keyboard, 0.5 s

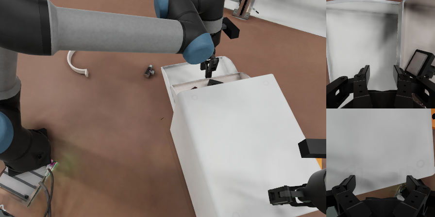R 275 510 33, 1 100 -3, 100 -1 -2, 85. L 150 666 469, 8 95 -31, 24 -32 -92, 41. Camera 832, 0 90 43, 100 0 0

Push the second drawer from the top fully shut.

L> d7 f3 s28 k3 l1 x1
